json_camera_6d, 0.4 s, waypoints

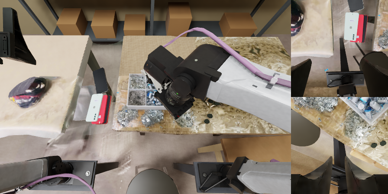R 105 54 448, -2 29 96, 78 -59 19, 21. L -337 -99 332, 3 -5 100, 100 2 -3, 87. Camera 571, -1 -43 -90
{"right": {"position": [0.105, 0.054, 0.448], "rotation": [-0.623, -0.752, 0.215, 0.782, -0.592, 0.194], "gripper": 0.021}, "left": {"position": [-0.337, -0.099, 0.332], "rotation": [0.023, -0.999, -0.049, 0.999, 0.024, -0.027], "gripper": 0.087}}

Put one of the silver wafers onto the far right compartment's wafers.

{"right": {"position": [0.065, 0.101, 0.521], "rotation": [-0.783, -0.563, 0.264, 0.621, -0.730, 0.286], "gripper": 0.021}, "left": {"position": [-0.337, -0.099, 0.332], "rotation": [0.023, -0.999, -0.049, 0.999, 0.025, -0.027], "gripper": 0.087}}
